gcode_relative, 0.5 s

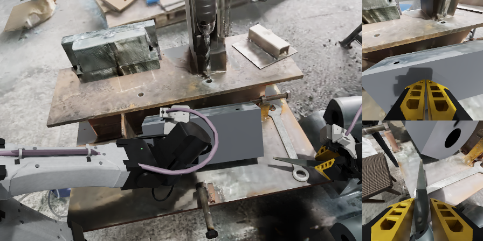R 268 -259 67, 14 75 -64, 98 -20 -1, 25. L 287 85 141, 86 0 -52, -1 -100 -1, 0. Camera -120 -24 685, 64 16 -75, 12 -99 -12

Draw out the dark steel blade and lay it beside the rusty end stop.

T1 G91 G1 X1.3 Y-1.2 Z33.2 A0.0 B0.0 C-0.7 S0.0
T2 G91 G1 X-14.0 Y-2.8 Z-4.5 A-0.3 B-0.1 C0.3 S0.0
